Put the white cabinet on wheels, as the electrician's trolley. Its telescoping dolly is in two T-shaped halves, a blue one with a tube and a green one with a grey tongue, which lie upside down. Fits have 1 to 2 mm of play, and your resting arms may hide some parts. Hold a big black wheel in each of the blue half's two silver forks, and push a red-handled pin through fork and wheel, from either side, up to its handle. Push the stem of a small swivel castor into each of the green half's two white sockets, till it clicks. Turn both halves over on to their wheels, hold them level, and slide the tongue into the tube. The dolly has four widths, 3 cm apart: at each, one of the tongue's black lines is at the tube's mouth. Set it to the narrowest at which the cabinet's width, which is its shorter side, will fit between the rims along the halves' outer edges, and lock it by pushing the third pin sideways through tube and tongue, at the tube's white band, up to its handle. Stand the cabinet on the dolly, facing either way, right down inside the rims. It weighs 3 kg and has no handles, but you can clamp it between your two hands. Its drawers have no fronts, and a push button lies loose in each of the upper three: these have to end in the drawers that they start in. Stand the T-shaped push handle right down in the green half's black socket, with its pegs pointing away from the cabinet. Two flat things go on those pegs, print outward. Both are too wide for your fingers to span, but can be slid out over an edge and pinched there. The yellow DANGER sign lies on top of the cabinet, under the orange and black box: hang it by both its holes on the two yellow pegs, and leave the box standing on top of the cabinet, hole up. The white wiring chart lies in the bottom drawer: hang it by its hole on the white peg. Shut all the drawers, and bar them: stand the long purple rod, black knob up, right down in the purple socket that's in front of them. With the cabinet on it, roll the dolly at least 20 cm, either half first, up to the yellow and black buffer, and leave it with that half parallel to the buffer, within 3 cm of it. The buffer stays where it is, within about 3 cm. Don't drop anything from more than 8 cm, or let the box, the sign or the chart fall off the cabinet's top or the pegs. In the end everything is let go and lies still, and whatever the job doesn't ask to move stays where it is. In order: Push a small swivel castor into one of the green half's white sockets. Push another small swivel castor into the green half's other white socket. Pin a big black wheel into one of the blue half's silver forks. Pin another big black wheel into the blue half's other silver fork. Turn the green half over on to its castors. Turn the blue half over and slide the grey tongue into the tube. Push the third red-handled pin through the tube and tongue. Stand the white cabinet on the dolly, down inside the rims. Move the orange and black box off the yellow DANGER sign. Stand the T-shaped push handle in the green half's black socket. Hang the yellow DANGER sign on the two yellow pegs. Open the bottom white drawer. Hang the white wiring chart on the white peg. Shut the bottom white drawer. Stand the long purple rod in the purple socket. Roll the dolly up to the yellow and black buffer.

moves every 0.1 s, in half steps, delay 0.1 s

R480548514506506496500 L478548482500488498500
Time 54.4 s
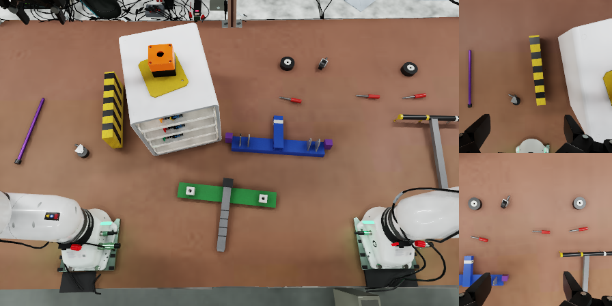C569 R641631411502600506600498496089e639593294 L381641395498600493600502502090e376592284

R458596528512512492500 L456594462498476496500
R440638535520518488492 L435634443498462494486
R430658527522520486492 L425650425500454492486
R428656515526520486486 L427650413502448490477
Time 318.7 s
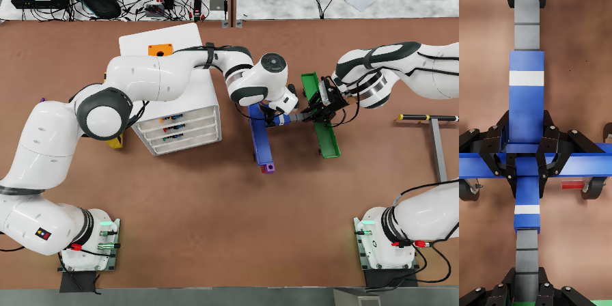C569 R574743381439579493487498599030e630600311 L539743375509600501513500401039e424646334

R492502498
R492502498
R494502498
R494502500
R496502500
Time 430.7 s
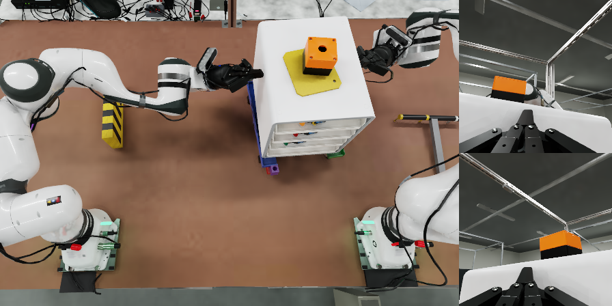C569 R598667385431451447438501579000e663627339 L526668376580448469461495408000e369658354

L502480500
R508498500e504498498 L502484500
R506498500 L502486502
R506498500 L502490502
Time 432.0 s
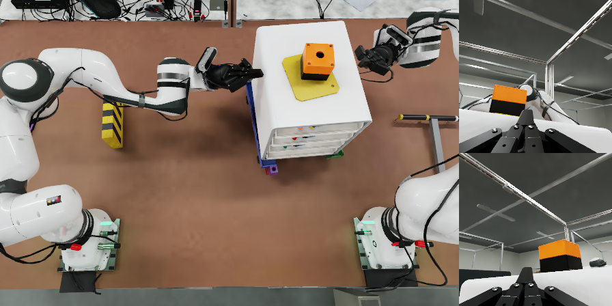C569 R599667385431451447438501579000e663627339 L525666376579447469461496408000e368658354

R498500496
R508500498 L490500502
R520500498 L478500500
R522508496 L478512500502502500500
R518516494 L480520496
R512522494500502500500 L486526490504506500500
R506524494 L490530486506508500500
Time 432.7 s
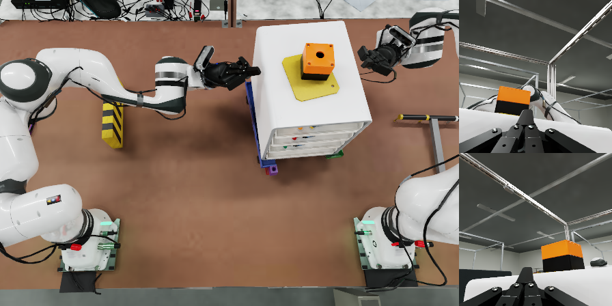C569 R601667385431451447438501579000e664627339 L524667378580447470462496407000e367658354

R502528494 L494530486508508500500
R500532492 L498528490508508500500
R498532492502504502500 L500528492506508500500
R498530494 L504524494506508500500
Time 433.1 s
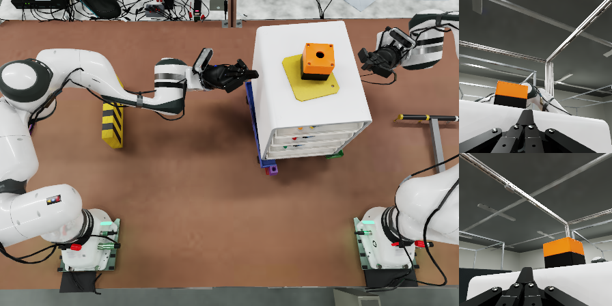C569 R602669384431451446438501578000e664627339 L522670377579448468461498408000e367658354

R498526496 L504520492504508500500
R496522496 L506516492504508500500
R496518498 L506512492502506500500
R496518498 L504512492502506500500
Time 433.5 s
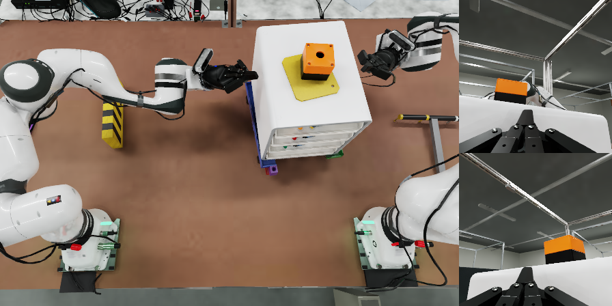C569 R602670384432451446438500579000e664628340 L522671378579449466460499408000e368658354

R496518498 L504512492502506500500
R496518498 L502510494
R496516498 L502506498
R496510498
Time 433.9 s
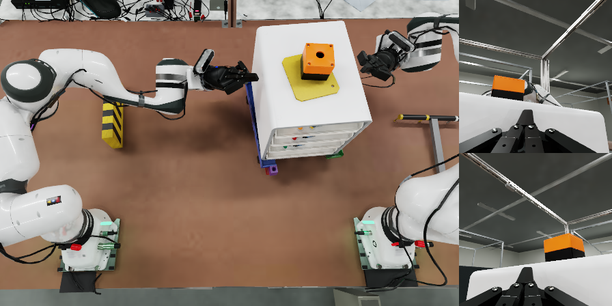C569 R602672383431451447439500579000e665628340 L523673377579450464458500409000e369659355

R496506500
hold
hold
hold
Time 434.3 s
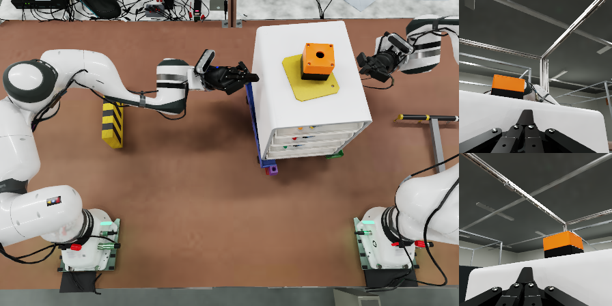C569 R602673383431451448440500580000e665629340 L523673377579450464458500409000e369659355

hold
hold
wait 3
R496496502500502500500 L506496500500500498500
R490494504498502502500 L512496500
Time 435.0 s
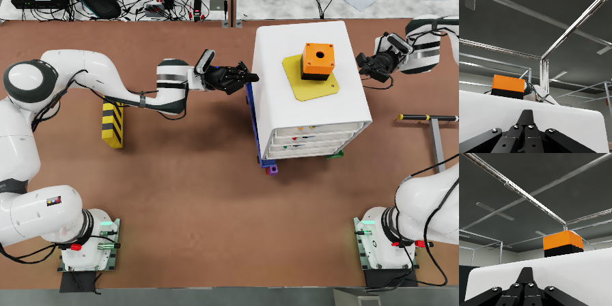C569 R602673383431451447440500580000e664629340 L523673377578450464458500409000e369660355

R484496504 L518498500
R478496504500502500500 L522502500
R470498504 L528504500500498502500
R466498504 L532506500
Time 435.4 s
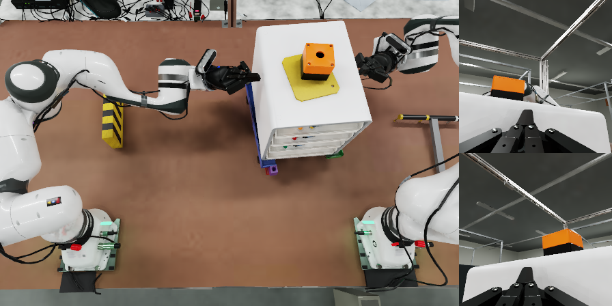C569 R600673383431451447439500579000e664629341 L524672376578449464458500409000e370660355

R460498504500502498500 L538508502500496504500
R456496502 L542510502500496506500
R446496502 L550508502500494508500
R436494501 L558504503500494508500
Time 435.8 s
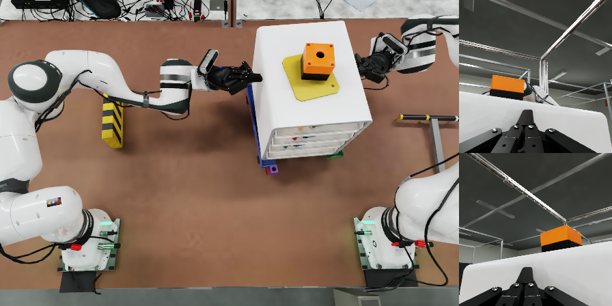C569 R598674383430452446439500579000e663629341 L526672376578449463457500410000e371660355

R426490499500502498500 L566498503500494508500
R416486497 L574492501500494508500
R410482497 L578482501500494506500
R406476495500500498500 L582474501498494506500
R402470495 L584466501498494504500
R398464493500500500500 L588458501498494504500
R400460493500498502500 L586450501498494502500
R400454493 L586444501496494500500
R400450493 L584438503496494500500
R402448493 L584434503496494498500
R402448491500496504500 L584434499496492498500
R402448491500494504500 L584434497496492498500
R402448489500492504500 L584434491496490498500
R402448489500490504500 L584434487496488498500
R402448487500488504500 L584434483496484498500
R402448485500486504500 L582434479496482498500
R402448485500484504500 L582434477494480498500
R402448483500482504500 L582436475494480498500
R402448483500480504500 L582436475494480498500
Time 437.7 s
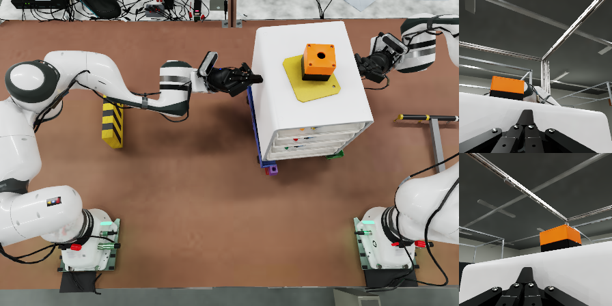C569 R598674383431453445438500578000e663629341 L526672374578448465460501408000e370660355

R404448483498480506500 L582436477494482498500
R404448485498482506500 L580438481494482498500
R404450485498482508500 L580438487494484498500
R404450487498484508500 L580438493494484500500
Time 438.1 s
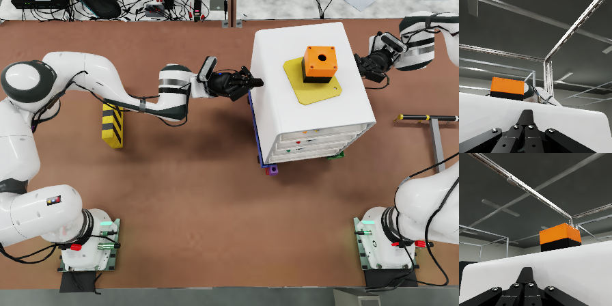C569 R598674382432454443435501576000e662629342 L526671371579448468464502407000e368660355

R404448487498486508500 L580440497494486500500e540508504
R404448487498488506500 L580440501494488500500e542508504
R404448487498488506500 L580440501494488500500
R402456487498488506500 L580452501494490500500
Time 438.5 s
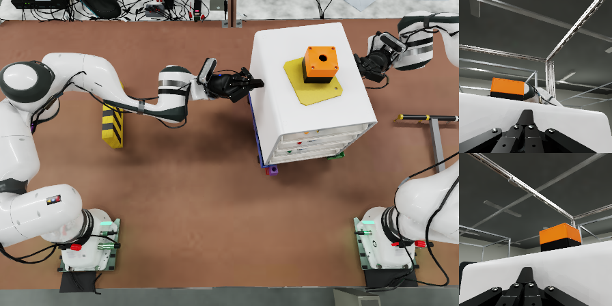C569 R598674382433453442434501575000e662630342 L526671370580448470465501406000e367661355

R400462487498490504500 L580462501496490502500
R400470487500490504500 L580472501496490504500
R398478487500490502500 L582482499498490508500
R396484487500490500500 L582492497498490510500
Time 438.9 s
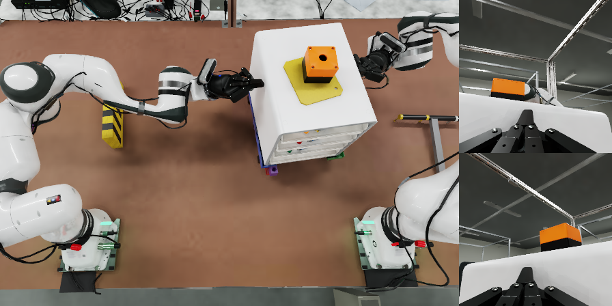C569 R598675382433453442434501575000e662630342 L526671371580447471466500406000e367662355

R396490487500492500500 L584500495500490510500
R394496487502492498500 L586506493500490512500
R394502487502492496500 L586514491502490514500
R404502491502496496500 L578516493502494514500
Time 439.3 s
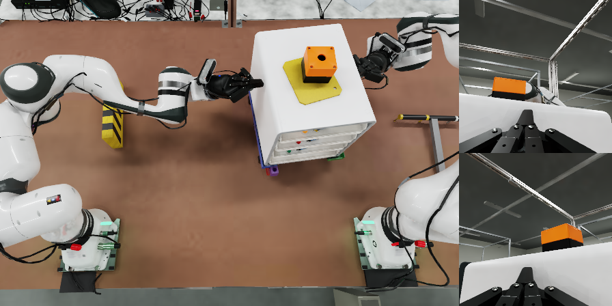C569 R599675382434453442434501575000e662631343 L526673372581448472467499406000e366663355

R414504495502500498500 L572512491502498512500
R424502497 L564510495502500510500e548502504
R432500499500502500500 L558510497504502510500e544504504
R438498501 L552510498502504510500
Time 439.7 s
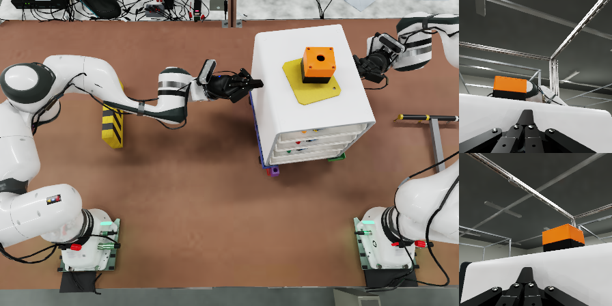C569 R599675382434453442433501575000e662631343 L526674372581449472467499406000e366663355

R442498501500504500500 L550508500502502508500
R448496504 L546508502500502506500
R454494504500506502500 L540508502
R460494506498506502500 L536506504
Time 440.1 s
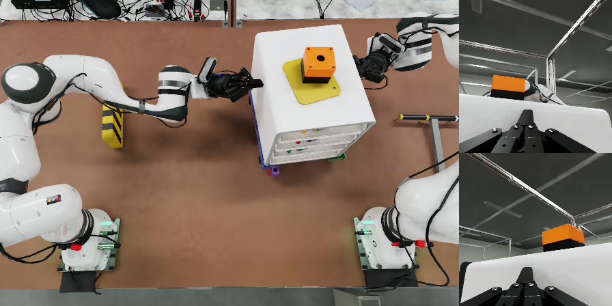C569 R599675382434453442434501575000e662631343 L526674372581449469464500407000e367663355

R464492506498506502500 L532506504500500504500
R464492506498506502500 L532506504
R464492506498506502500 L532506504
R464492506498506502500 L532506504
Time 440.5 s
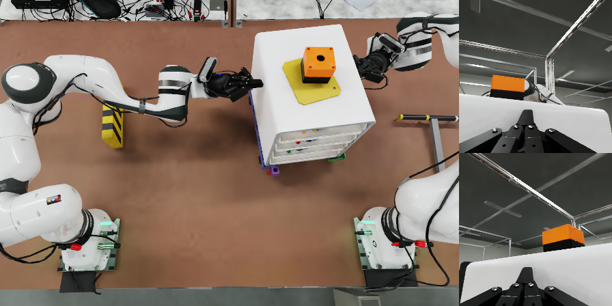C569 R599675382434453442434501575000e662631343 L526674372580450469464500407000e367663355

R464492506498506502500 L532506504
R464492506498506502500 L532506504
R464492506498506502500 L532506504
R464492506498506502500 L532506504
R464492506498506502500 L532506504
R482496504498504500500 L516502502500500502500
R502498502500500500500 L500498500500500500500
R526484504 L474484496
R550470508 L450470494
R590458511502492488500 L444448499502496514514
R624450511504484478500 L442436501506494530506
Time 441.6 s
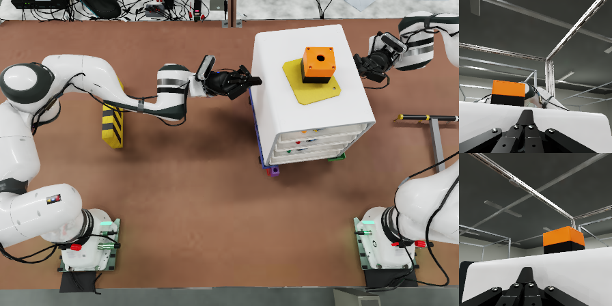C569 R601674383434453441434500575000e663631342 L524670373580448469464500407000e365662354

R654472511506474456514 L502432516511490556529
R668494512511466438508 L562434527515488578517
R672524510513464428515 L612438527519486592540
R670546514513464424500 L638436527521484598530
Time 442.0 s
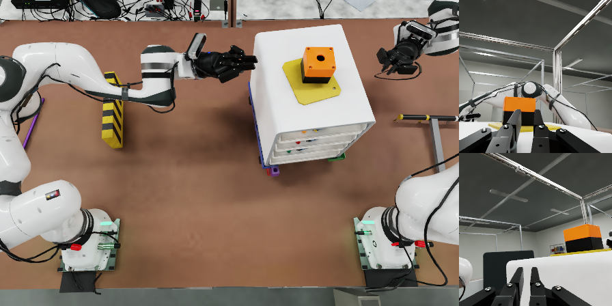C569 R623673383433471432427511567011e667632341 L522658380589464472468496405024e360649350

R664568515511468424514 L632432523523480598540
R662584519511472424506 L614426521527478596532
R658596511511478424512 L572424513529476594539
R656598501511482424506 L538424510529472590527
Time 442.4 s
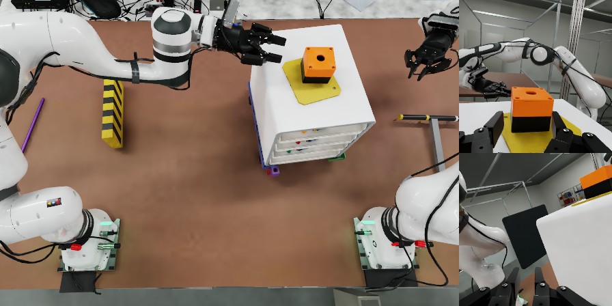C569 R649682383439505421427537558022e670635342 L542649381596510475476490404066e380621336

R652600501515486424512 L502430498529470586520
R650598505519490424506 L482438484527472582510
R648592517521494426512 L484470482521476568500
R648586523523496430506 L498498488518480554500
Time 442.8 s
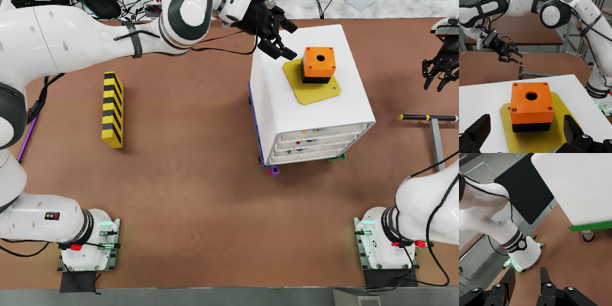C569 R673699383453534419443559557035e670637343 L547641377582556489490495401089e396605315

R648584521525500430510 L510516500510486530500
R646586515529504428500 L516524510504492514500
R638594503531510428500 L514520518
R628598489531514426500 L514512522
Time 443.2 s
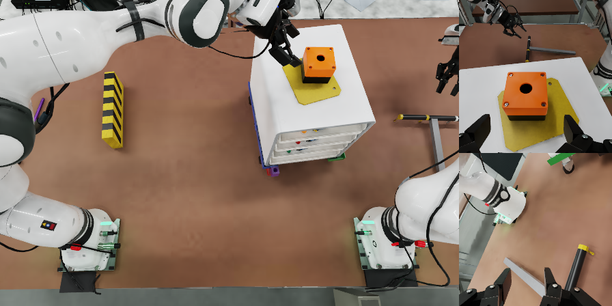C569 R698715389472561426467566567045e670635342 L548644374571570498497499400089e401604310

R600598477529518434500 L512500520
R574598471529518440500e487418444 L510490516
R536584468522516456500e486432454 L508482514
R510572468516514468500 L504480514
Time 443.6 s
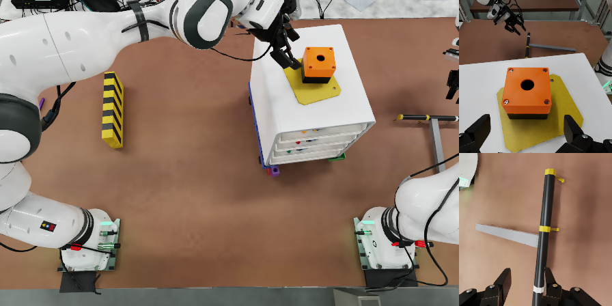C569 R717732391492580440493560580045e669628338 L549647375570571497497498400089e402605312

R492550470508510482500 L504480514
R490536474504508490500 L502484512
R488524480502508494500 L502490508
R490518484500506496500 L500496504
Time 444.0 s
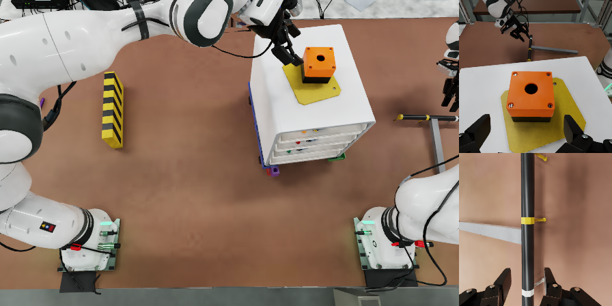C569 R718741389498583445500555583045e668625335 L549645376571570498498499400089e403605312

R492510486500506496500
R492506486500506496500
R494502488500506496500
R494502486500506496500
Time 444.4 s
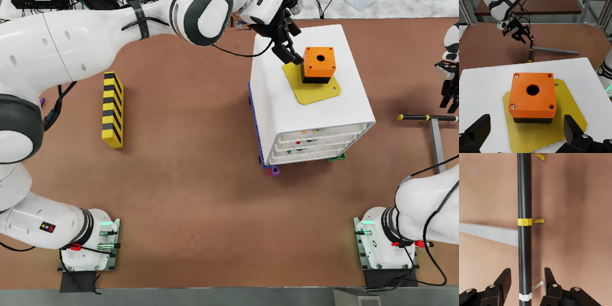C569 R718743389498584445500555584045e668625335 L550644376571570499499500400089e403605311

R494500486500506496500
R494500486498506496500
R494498488
R494496492
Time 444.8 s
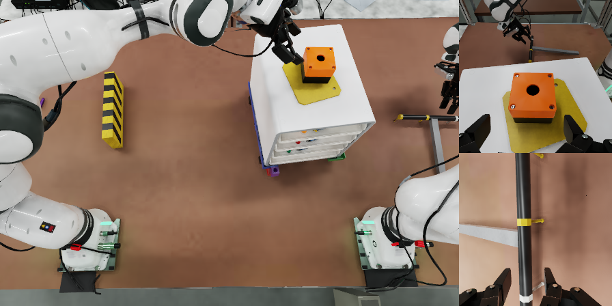C569 R718744388498583445502555583045e668625335 L550644376571570499499500400089e403605311

R494494496
R496496498
hold
hold
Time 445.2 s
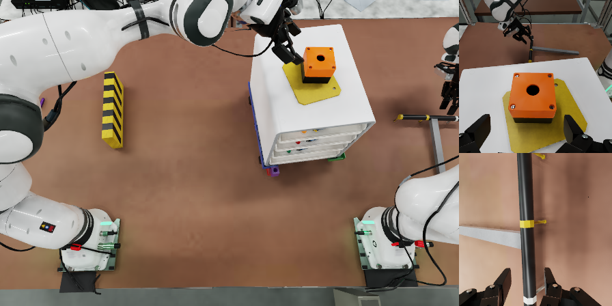C569 R717743387498583444503556583045e668624335 L550644376571570499499500400089e403605311

hold
hold
hold
hold
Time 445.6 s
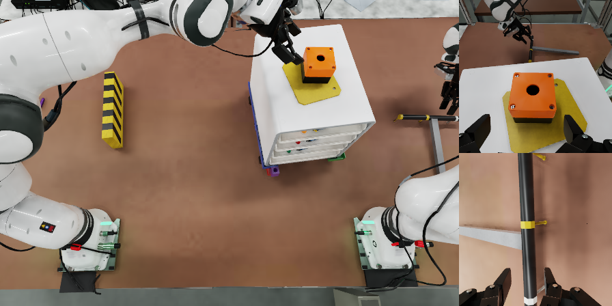C569 R717743387498583445503556583045e668623335 L550644376571570499499500400089e403605311

hold
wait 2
R496516492502500500500 L518518496
R492528484 L534534494
R488534478 L546544492
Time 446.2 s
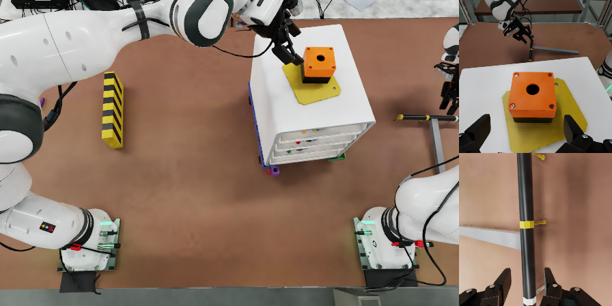C569 R717744387498584445503555583045e668623334 L550645376571570499499500400089e403606312

R488530478 L550546494
R492520482502500500500 L548540498
R496512486 L540528502500502498500
R498506488 L534516506
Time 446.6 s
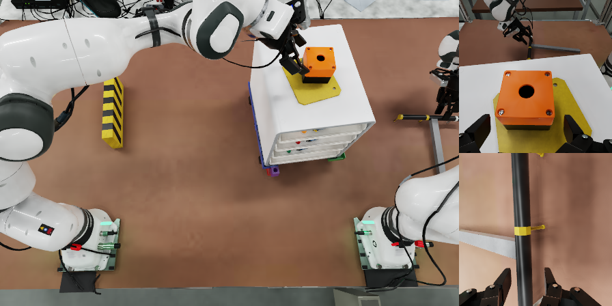C569 R715749384498584446503555584045e668623334 L555653374571571499499500400089e406608314

R498502490 L530508508
R498496492 L528506508
R498494494 L528506508
R498492496 L528508506
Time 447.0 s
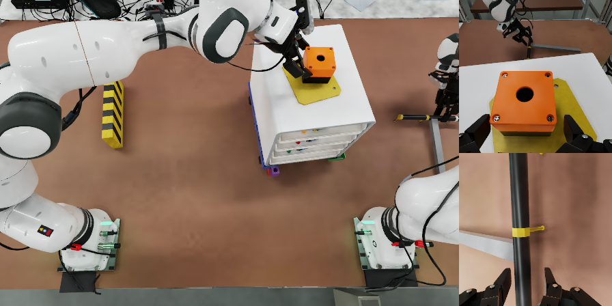C569 R715751383498584446503554584045e669623334 L558655374571570499498501400089e408610315

R498492496 L528508506
R500492496 L524504506
R500492496 L520500506
R500494496 L516496508
